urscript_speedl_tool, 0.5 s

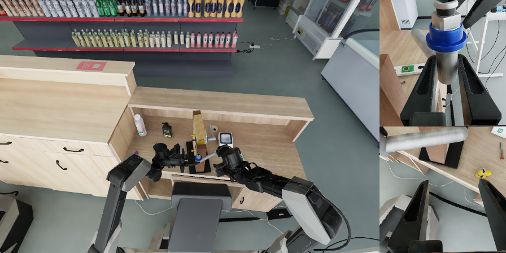R 134 710 388, -27 69 67, 93 0 38, 49. L 32 722 409, 100 -1 2, 2 3 -100, 20. Camera 1013, 0 76 65, 100 0 0

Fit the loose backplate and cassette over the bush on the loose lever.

speedl(in_tool([-0.040, 0.084, 0.080, -0.05, 0.01, 0.05]), a=5) # right
rq_move(131) # right
speedl(in_tool([0.001, 0.000, 0.000, 0.00, 0.00, 0.00]), a=5) # left
rq_move(255) # left
